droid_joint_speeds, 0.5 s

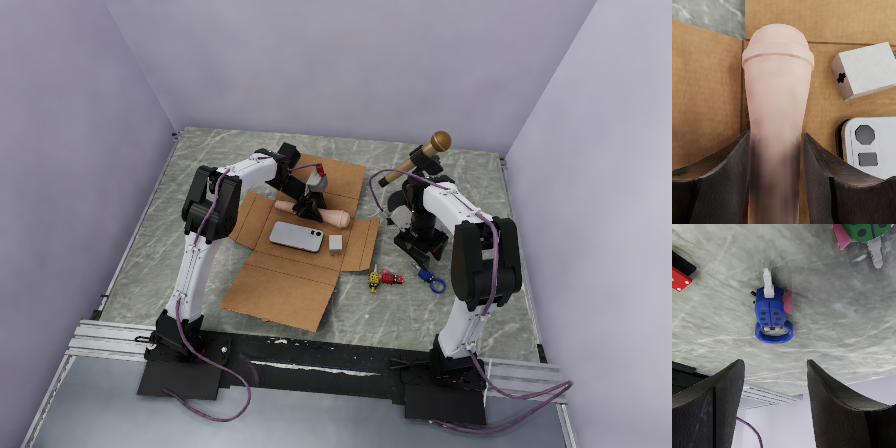R joints 14 105 73 -69 6 -34, 262 -277 69, -12 -13 -98, 75 -66 0, 47. L joints -21 140 107 -51 63 73, 410 21 29, -22 -86 -45, -98 19 11, 35. Camera -173 -46 924, 53 2 -85, 8 -100 2

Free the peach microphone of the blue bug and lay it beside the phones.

[0.00, 0.00, 0.00, 0.00, 0.00, 0.01, 0.46, 0.00, 0.00, -0.01, 0.02, -0.01, 0.00, 0.43]
